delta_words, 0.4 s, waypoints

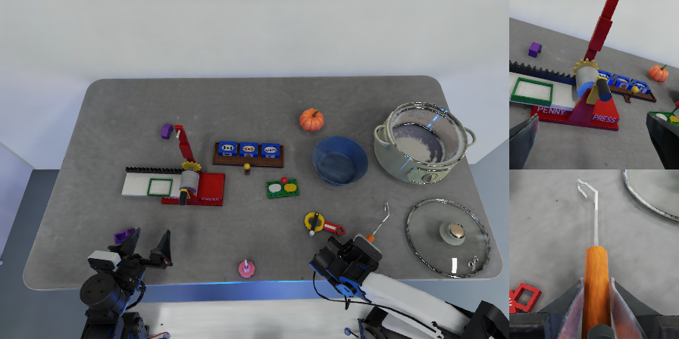R 304 864 215, 53 60 60, 72 6 -69, 20. L -250 751 219, 26 23 94, 91 -37 -17, 88. Camera 914, 0 88 47, 100 0 0

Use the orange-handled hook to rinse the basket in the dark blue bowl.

R right 12 down 21 near 4 tipaway 2 tipright 7 close 20 L right 0 open 1
